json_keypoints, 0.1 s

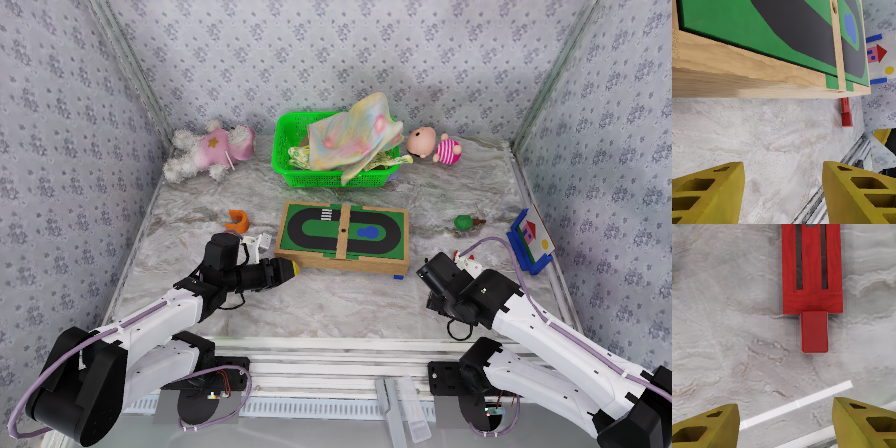R 147 -251 88, 40 -13 -91, -33 -94 -1, 44. L 211 113 91, 36 -80 -47, -14 -55 82, 40. Camera -171 -8 869, 56 2 -83, 3 -100 -1
{"right": {"points": [99.5, -234.9, 196.5, 157.7, -220.5, 87.7, 136.4, -281.1, 87.3]}, "left": {"points": [168.2, 209.5, 147.6, 206.8, 96.6, 115.3, 215.4, 129.5, 66.1]}}

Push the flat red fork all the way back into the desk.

{"right": {"points": [97.1, -241.2, 182.9, 158.9, -232.6, 75.5, 134.4, -292.1, 75.9]}, "left": {"points": [168.3, 209.6, 147.5, 206.8, 96.7, 115.2, 215.4, 129.4, 66.1]}}
